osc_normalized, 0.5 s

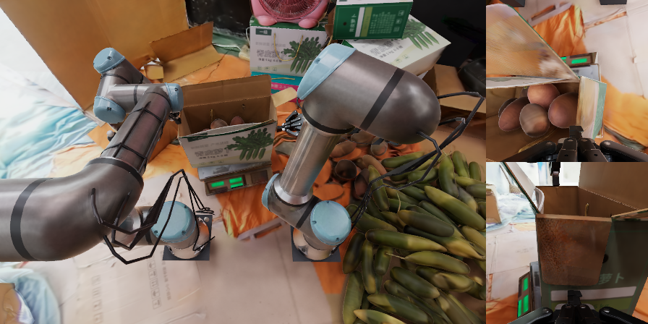R 411 -113 276, 2 90 -44, 100 -2 0, 0. L 378 267 379, 7 -38 -92, -17 91 -38, 0. Camera -198 5 1128, 47 3 -88, 1 -100 -2

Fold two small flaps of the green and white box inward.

[-0.003, 0.024, 0.005, 0.000, 0.000, 0.000, 1.00, 0.000, 0.000, 0.000, 0.000, 0.000, 0.000, 1.00]
